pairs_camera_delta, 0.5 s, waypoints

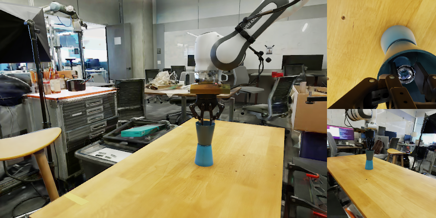R 170 67 837, 4 98 21, -98 0 20, 27. Camera 406, -2 -98 -21

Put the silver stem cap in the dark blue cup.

position x=-3 y=+10 z=+7 rotation rx=+0.3 ry=+0.1 rz=+1.1 grip=-26
